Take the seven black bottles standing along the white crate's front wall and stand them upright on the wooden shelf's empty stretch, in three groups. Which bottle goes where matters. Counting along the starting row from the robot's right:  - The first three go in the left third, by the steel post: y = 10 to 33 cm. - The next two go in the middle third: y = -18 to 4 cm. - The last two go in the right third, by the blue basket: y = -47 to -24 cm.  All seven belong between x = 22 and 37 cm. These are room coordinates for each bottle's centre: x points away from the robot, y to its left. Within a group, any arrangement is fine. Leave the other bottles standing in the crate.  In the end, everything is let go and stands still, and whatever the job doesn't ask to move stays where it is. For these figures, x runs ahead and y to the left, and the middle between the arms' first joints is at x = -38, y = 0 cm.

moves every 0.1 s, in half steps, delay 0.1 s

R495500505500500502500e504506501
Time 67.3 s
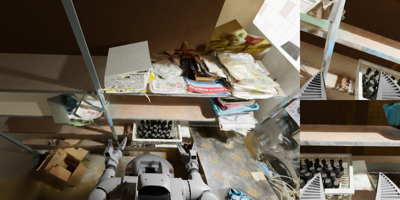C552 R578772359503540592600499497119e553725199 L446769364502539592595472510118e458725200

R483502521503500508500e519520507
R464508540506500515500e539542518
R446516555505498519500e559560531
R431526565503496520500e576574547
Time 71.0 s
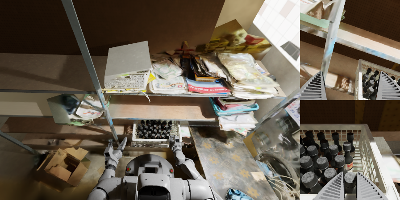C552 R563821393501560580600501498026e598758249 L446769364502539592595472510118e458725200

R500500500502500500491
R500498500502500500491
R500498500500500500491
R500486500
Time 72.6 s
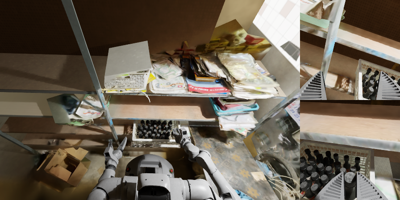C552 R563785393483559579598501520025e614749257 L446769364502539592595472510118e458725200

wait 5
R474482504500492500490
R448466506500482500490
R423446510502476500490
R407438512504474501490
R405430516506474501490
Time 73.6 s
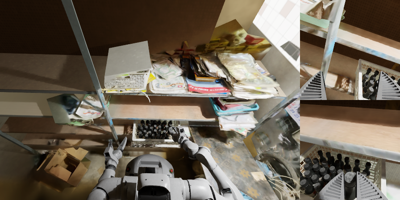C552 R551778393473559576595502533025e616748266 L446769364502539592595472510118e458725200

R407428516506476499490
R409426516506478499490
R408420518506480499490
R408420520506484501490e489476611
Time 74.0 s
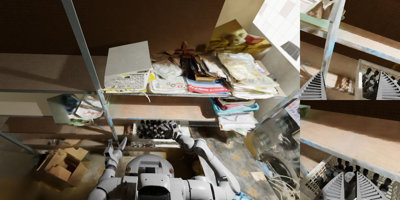C552 R531767394460558571587502548025e615747284 L446769364502539592595472510118e458725200

R408416522508486501490e488468609
R413416523508486501490
R409414524509486503490
R406416520507482503490e471454602
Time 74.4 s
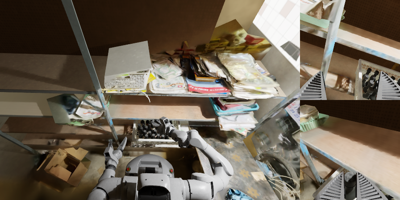C552 R512754396451556567581501558025e611742305 L446769364502539592595472510118e458725200

R403418517505478503490e475440599
R421426526507482503490
R429442523504484501490
R434458518502484500490e477454558
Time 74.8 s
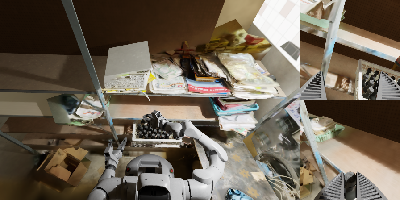C552 R495741399442554561573501568025e604734321 L446769364502539592595472510118e458725200

R432462520502486502490e478454552
R436460532504490501490
R437470526502492502490
R435480526
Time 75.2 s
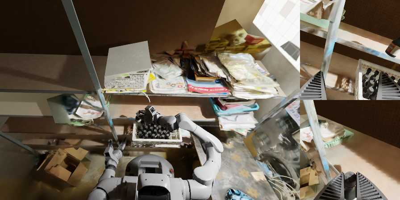C552 R482735403436553556566501575025e598728331 L446769364502539592595472510118e458725200

R432490529502500500490e451478536
R431492527e452476532
R437486536502508502490
R435494538502512502490
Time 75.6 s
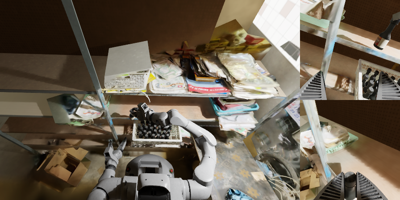C552 R470735408436554556566501575025e588724338 L446769364502539592595472510118e458725200

R434500530502510502490
R434502530500512500490
R435504536500514500490
R436504532502512502490
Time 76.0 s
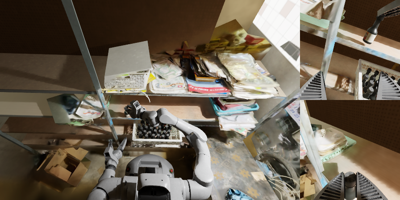C552 R458736415441553561572501569025e575724341 L446769364502539592595472510118e458725200

R460502518502508502490
R470504517500506500490e475486508
R475506524500508500490e477482508
R476500526502506500490
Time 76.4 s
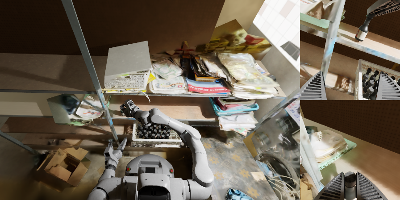C552 R450737420445553564576501565025e566723342 L446769364502539592595472510118e458725200

R479502521502506500490
R482504515
R486504512
R487502510500504500490
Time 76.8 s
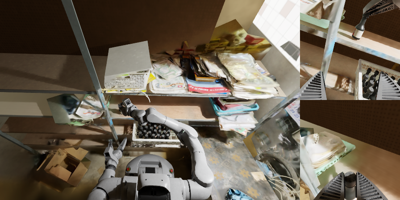C552 R446738423447553566578501562025e562721343 L446769364502539592595472510118e458725200

R489502508
R489502508
R491502509
R493504505
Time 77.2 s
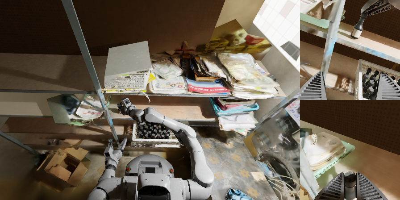C552 R444738425448553567579501561025e559721343 L446769364502539592595472510118e458725200

R496506503
R498504500502502500520
R500504500502502500520
R500504500500500500514e505494503
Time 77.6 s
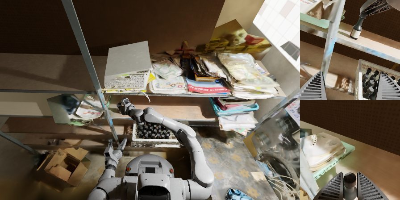C552 R443738425448552567579501561041e559720343 L446769364502539592595472510118e458725200

R500504500e505492505
hold
hold
hold
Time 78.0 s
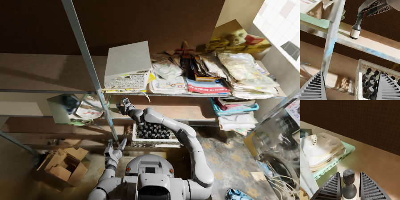C552 R443739425448552567579501561042e560720343 L446769364502539592595472510118e458725200

hold
hold
hold
hold
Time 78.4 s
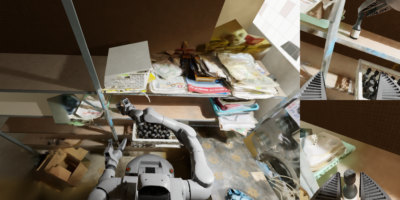C552 R443739425448552567579501561042e561720343 L446769364502539592595472510118e458725200

R519500477500498498500
R537498454500492498500
R529498467500494500500
R541498476500496498500
R551490466498492498500
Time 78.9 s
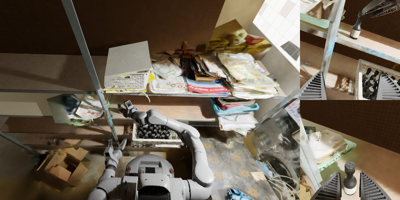C552 R449738418445553565577501564042e568722342 L446769364502539592595472510118e458725200

R563488464500492498500
R566490468499494496500
R568492467497494496500e577478498
R568488471e581470498
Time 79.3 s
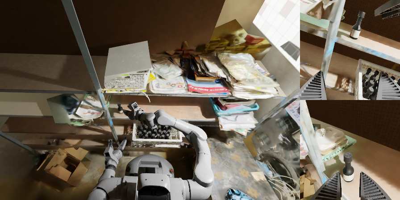C552 R459736411443555561574501568042e578721342 L446769364502539592595472510118e458725200

R571482477499498496492
R571486475497496496492
R572484479499496496495
R571494475
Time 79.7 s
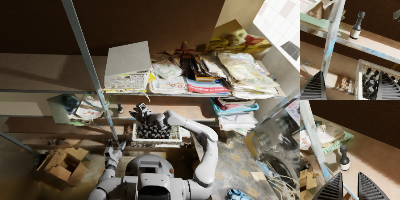C552 R473733405442557559572501570034e592716340 L446769364502539592595472510118e458725200

R571498473497498496500e581466471
R570502471497496496500e580460470
R574492483500498498500
R576500480
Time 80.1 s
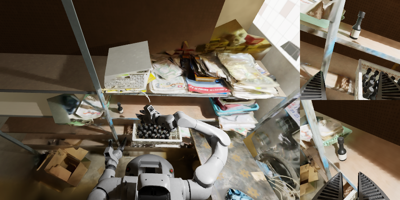C552 R486733400442559556570501571034e606712334 L446769364502539592595472510118e458725200

R574510479497500496500
R574522479
R572526483499498496500
R573534485
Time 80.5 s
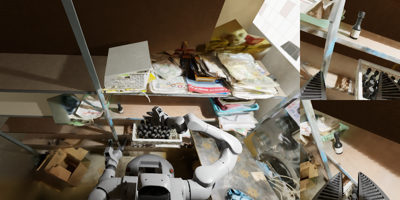C552 R499734396442560555569502572034e618710324 L446769364502539592595472510118e458725200

R569542487
R567550490497502496500
R564550492
R558552497500504498500
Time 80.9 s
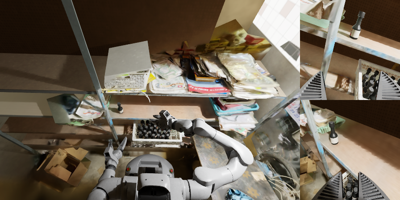C552 R512741393443561555569501572034e628709311 L446769364502539592595472510118e458725200

R554558498500506500500
R550560496
R546564499498506500500e519504438
R542568500500508500500e512508446
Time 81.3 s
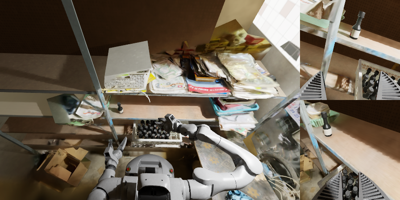C552 R523751394444560557572500570034e634708297 L446769364502539592595472510118e458725200

R538578494498506500500
R533578493496508501500
R532574497498512500500
R530572499500512500500
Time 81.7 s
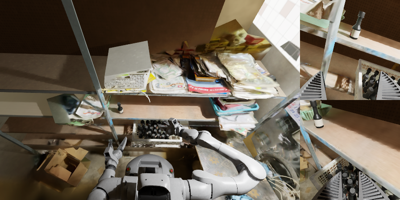C552 R530764395447560560576500565034e636709288 L446769364502539592595472510118e458725200

R528576496498514500500
R527580494498518500500
R523574494500520500500
R523572492500522502500
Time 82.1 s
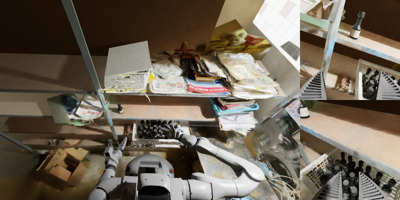C552 R536778395455560566583500556034e636713283 L446769364502539592595472510118e458725200

R523570490500522502500
R525568490498522502500e481560470
R527568490498524500500e479564467
R528586473496526501500
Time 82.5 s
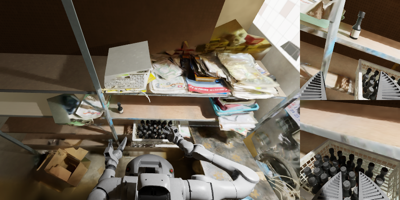C552 R542790396466558574591499542034e634722278 L446769364502539592595472510118e458725200

R524566482498522502500
R515538492498514502500
R515530494500510500500e484532476
R517530495500512500500e482534472
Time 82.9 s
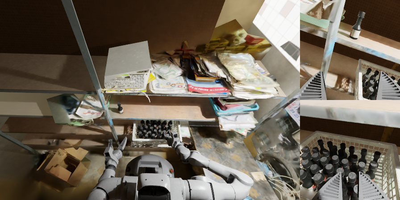C552 R547801393476559577596500529034e630730273 L446769364502539592595472510118e458725200

R516538485498512500500
R513528490500508500500
R511520494500506500500
R510516497500506500500
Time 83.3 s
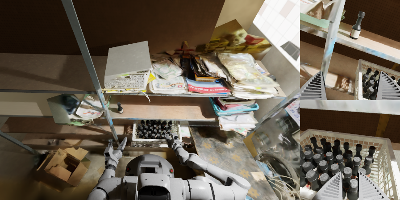C552 R550806392482559578597500522034e627735270 L446769364502539592595472510118e458725200

R506512497e487520482
R506510497500504500500e485520482
R503516491
R505514495500504500500
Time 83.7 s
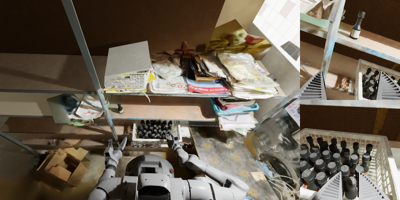C552 R551809391484559579598501519034e626738267 L446769364502539592595472510118e458725200

R508510499
R504506497
hold
Re493508495
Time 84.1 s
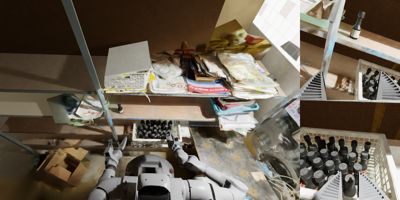C552 R553810391485559579598501517034e625739266 L446769364502539592595472510118e458725200

Re493508495
R498502498
hold
hold
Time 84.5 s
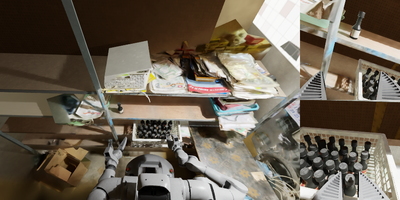C552 R553810391485559579598501517034e624739265 L446769364502539592595472510118e458725200

hold
hold
hold
hold
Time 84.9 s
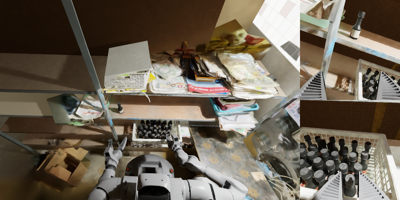C552 R553810391485559579598501518034e624740265 L446769364502539592595472510118e458725200

R497518509
R497536519
R493544519
R493538521
R494528515
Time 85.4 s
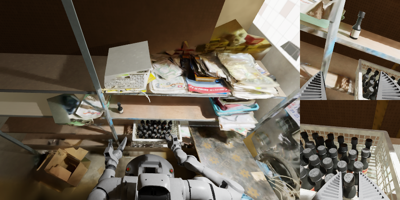C552 R552817394486559579598500518034e621744266 L446769364502539592595472510118e458725200

R496518513
R495512507
R497508505
R496504501498500500482
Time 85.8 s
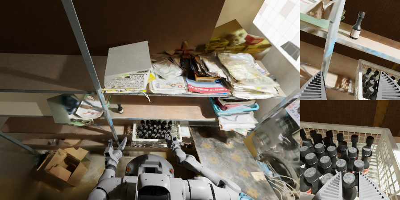C552 R552821396486559579598501517034e618746267 L446769364502539592595472510118e458725200

R496500501500500500482
R498500498500500500489
R498500498500500500491
R498500498500502500491
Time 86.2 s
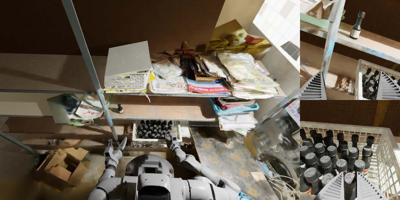C552 R552821397485559579598500518025e618747267 L446769364502539592595472510118e458725200

R500500498500502500491
R500486498
R500472498
R504438499500498500490
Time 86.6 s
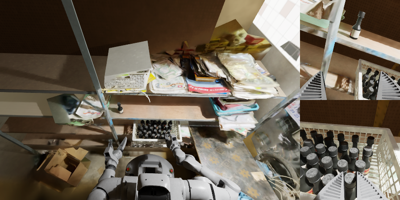C552 R551819396486559579599501517025e619746267 L446769364502539592595472510118e458725200

R506412499500494500490
R506394499500492498490
R507388495499490496490e541442514
R506388497501490496490e534446513
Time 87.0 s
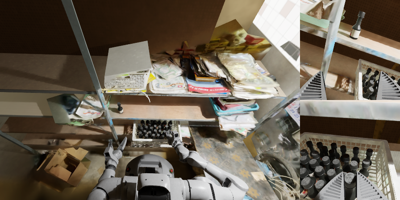C552 R552796398482558579598501521025e626736270 L446769364502539592595472510118e458725200

R498410488498490498490
R498452490498494498490
R501486496e504494499
R501502496e495508495
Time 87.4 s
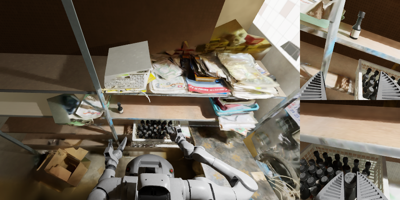C552 R552785396479559578597501526025e631728273 L446769364502539592595472510118e458725200

hold
hold
hold
hold
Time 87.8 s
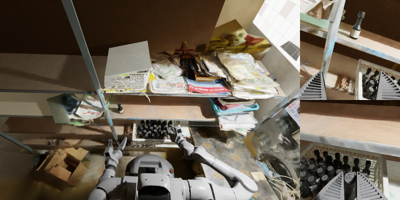C552 R552785396479560578597501526025e631729273 L446769364502539592595472510118e458725200

R476480502502490500490
R450462504502480500490
R426440507502472500490e486522539
R414430507502468502490e476532554
R404420509503470504490
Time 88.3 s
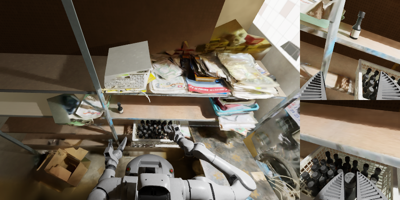C552 R541778396468559574592500540025e629731278 L446769364502539592595472510118e458725200

R406418510504474501490
R405414513506478501490
R407412514506480501490
R405412515504484501490
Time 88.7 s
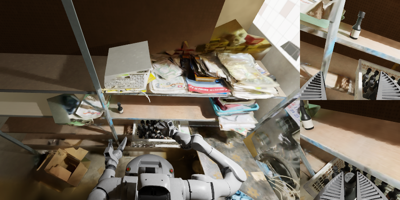C552 R522765396454559567583501556025e622735294 L446769364502539592595472510118e458725200

R407412516505488503490
R403408517507488503490
R403412515504490501490
R402414519504486501490
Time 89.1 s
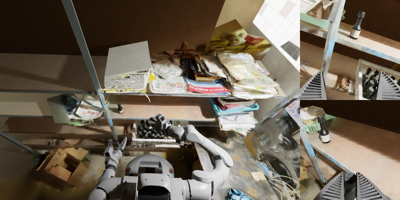C552 R502749398448558563577501563025e609734316 L446769364502539592595472510118e458725200

R403414525507484503490e455436592
R417434527504486501490e468436572
R432440535505490503490
R438456530503490504490
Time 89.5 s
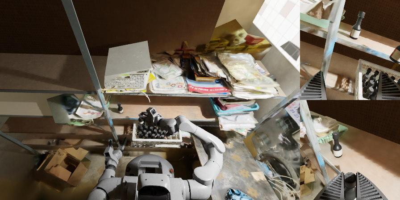C552 R485737403441556559571501570025e599726331 L446769364502539592595472510118e458725200

R438478530502496502490
R437490536502502502490e455478533
R439492536502504502490e458478529
R444488545503510504490
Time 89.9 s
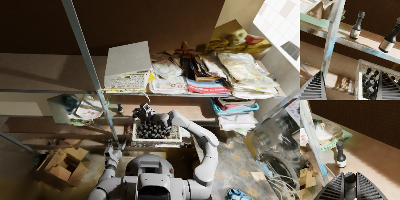C552 R475736408440555558570501571025e591723337 L446769364502539592595472510118e458725200

R442498547503512504490
R446506541502512502490
R465502522500508502490
R475502520500506502490e483486511
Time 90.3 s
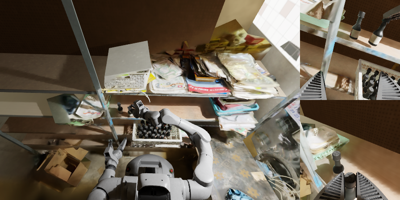C552 R465736417444554563575500566025e581722341 L446769364502539592595472510118e458725200

R480506527502506502490e487484510
R480500529502506502490
R481502521
R482504517500504500490
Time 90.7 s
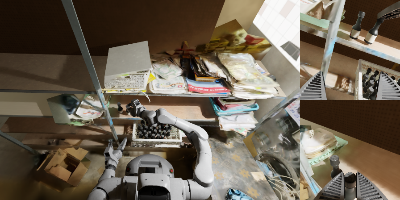C552 R461738422446553566578500563025e577721342 L446769364502539592595472510118e458725200

R486502514
R490500512
R494500511500502502490
R491502509
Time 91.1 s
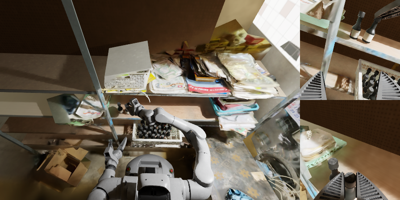C552 R459738424447553567579500562025e574720343 L446769364502539592595472510118e458725200

R491504507500502500490e501488506
R494508503e505488505
R498500502
R500502502500502502519
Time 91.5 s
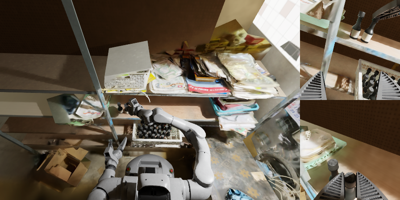C552 R458739425448553567579500561025e574719343 L446769364502539592595472510118e458725200

R500502500500502502520
R500504500500500500514
R502504502
R502504500
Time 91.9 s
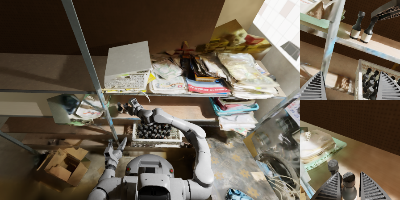C552 R458739425448552567579501561043e574719343 L446769364502539592595472510118e458725200

hold
hold
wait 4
R519498477500496500500
R537496452500492500500
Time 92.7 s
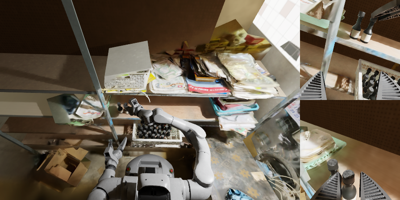C552 R458739424447552567579501561043e576720343 L446769364502539592595472510118e458725200

R532498469
R536502472495500497500
R546498459493502495500
R548496458495504495500
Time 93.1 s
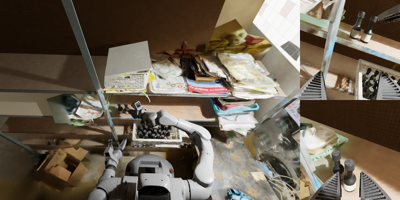C552 R465739416446554565577501564043e583719342 L446769364502539592595472510118e458725200

R553500462495504495500e552472496
R558500459493506495500e573440499
R561490475495508497500
R562488480498502498491
